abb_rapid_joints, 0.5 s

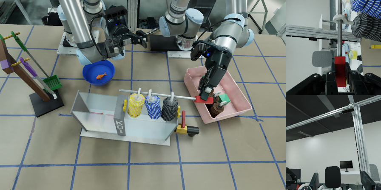R joints 116 -65 122 -256 -92 1, 495 8 434, 86 38 34, 41 -91 -4, 78. L joints -74 -97 -125 20 48 -262, 630 235 364, 85 -44 -29, -32 1 -95, 20. Camera 874 6 796, -50 7 -87, 2 100 7
T_ROB_R: MoveAbsJ [116.4,-65.4,121.5,-256.4,-92.4,1.1], vmax, fine, tool0;
T_ROB_R: g_MoveTo 77.6;
T_ROB_L: MoveAbsJ [-73.5,-96.8,-125.3,19.8,48.1,-262.5], vmax, fine, tool0;
T_ROB_L: g_MoveTo 20.4;

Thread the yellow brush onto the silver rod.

T_ROB_R: g_MoveTo 78.5;
T_ROB_L: MoveAbsJ [-73.9,-102.0,-127.8,27.4,48.4,-262.7], vmax, fine, tool0;
T_ROB_L: g_MoveTo 0.5;
